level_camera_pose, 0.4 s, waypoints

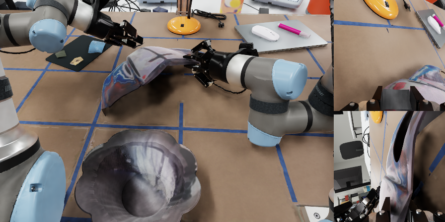R 61 394 572, -61 34 71, 13 93 -34, 22. L -106 405 697, 76 60 27, 65 -63 -43, 39. Camera 481, -1 73 68, 100 1 0
R515598393439534571513593466022 L474601424576560527565437457039

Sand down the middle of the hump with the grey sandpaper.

R515598393439534571513593466000 L474602424576560527565437457000
